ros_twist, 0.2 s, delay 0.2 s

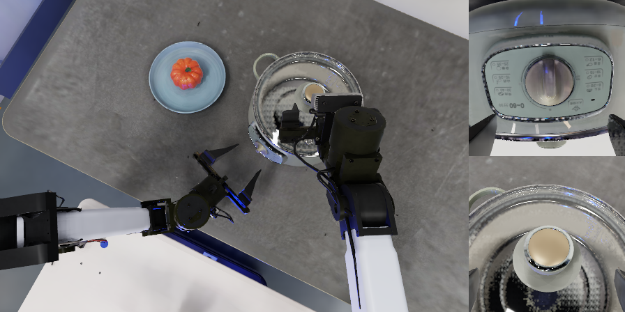R 443 -80 233, 67 33 -67, 44 -90 1, 87. L 316 7 110, 90 -36 -26, 38 92 6, 69. Camera 205 -20 796, 16 8 -98, 43 -90 0

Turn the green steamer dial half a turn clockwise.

right_twist: {linear: {x: -0.002, y: 0.002, z: -0.005}, angular: {x: 0.00, y: 0.02, z: 0.01}}
right_gripper: {position: 0.088}
left_twist: {linear: {x: 0.000, y: -0.001, z: 0.002}, angular: {x: 0.00, y: 0.00, z: 0.00}}
left_gripper: {position: 0.070}
